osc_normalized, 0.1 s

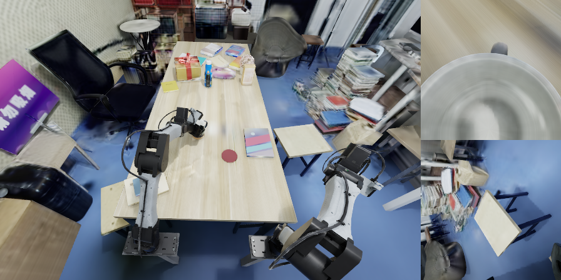R 234 -506 222, 41 -69 -59, -46 41 -79, 98. L 589 103 72, 64 -45 -62, -57 -82 1, 78. Camera -113 34 802, 64 -1 -77, 2 -100 3

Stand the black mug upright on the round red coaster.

[0.000, 0.000, 0.000, 0.000, 0.000, 0.000, -1.00, -0.010, -0.011, 0.091, 0.000, 0.000, 0.000, 0.23]
